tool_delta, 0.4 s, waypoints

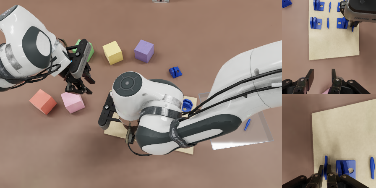R -62 851 295, -2 100 0, 26 0 96, 8. L -221 754 430, 37 92 -8, -18 -1 -98, 36. Camera 876, -5 88 47, 100 5 0

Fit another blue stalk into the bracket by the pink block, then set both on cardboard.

R498499504500499499493 L500500500500500500499
